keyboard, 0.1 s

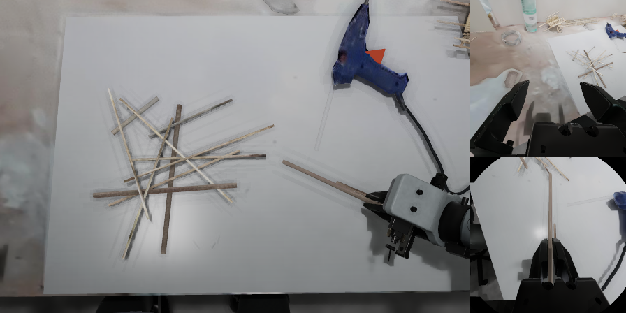R 237 643 34, -58 78 26, 40 0 92, 6. L -290 532 6, 33 59 73, 93 -8 -36, 82. Camera 688, 8 99 14, 100 -8 0

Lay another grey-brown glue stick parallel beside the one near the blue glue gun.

R> d2 f7 s4 q1 x6
